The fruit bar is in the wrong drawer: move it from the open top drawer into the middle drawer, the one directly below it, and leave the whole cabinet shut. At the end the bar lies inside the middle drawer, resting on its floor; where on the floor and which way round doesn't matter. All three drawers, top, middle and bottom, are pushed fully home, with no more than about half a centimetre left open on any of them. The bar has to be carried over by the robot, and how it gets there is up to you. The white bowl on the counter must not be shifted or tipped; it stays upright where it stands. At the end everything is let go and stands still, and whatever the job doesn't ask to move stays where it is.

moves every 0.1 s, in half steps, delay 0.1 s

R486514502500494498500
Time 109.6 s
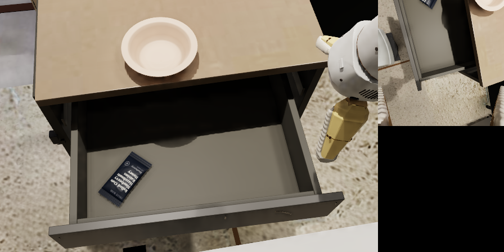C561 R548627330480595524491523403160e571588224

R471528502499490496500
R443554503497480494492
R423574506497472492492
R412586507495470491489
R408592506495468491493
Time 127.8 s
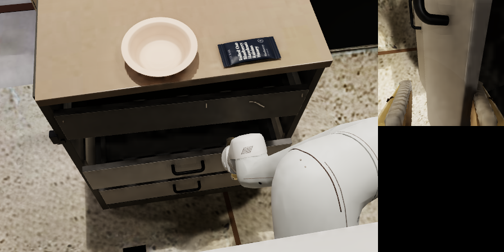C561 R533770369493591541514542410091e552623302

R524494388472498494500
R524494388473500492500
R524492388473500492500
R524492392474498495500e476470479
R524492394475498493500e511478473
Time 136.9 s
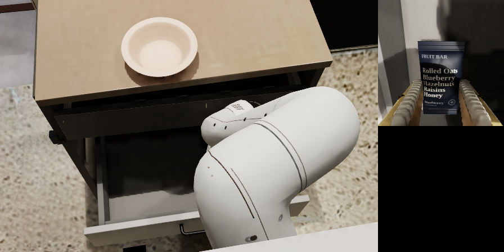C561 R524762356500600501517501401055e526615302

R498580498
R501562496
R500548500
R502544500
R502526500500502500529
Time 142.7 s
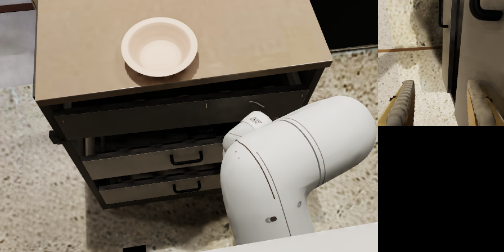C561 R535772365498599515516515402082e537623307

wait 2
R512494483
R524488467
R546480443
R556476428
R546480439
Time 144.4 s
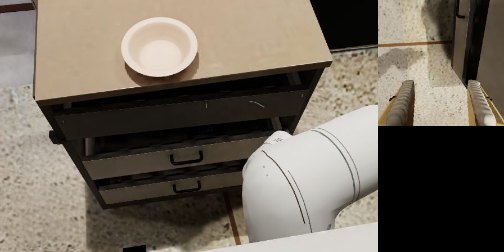C561 R546767350498599516516516402083e543614298

hold
hold
hold
hold
hold
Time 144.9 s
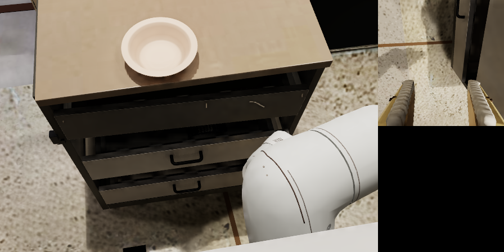C561 R546767350498599516516516403083e543614298

done
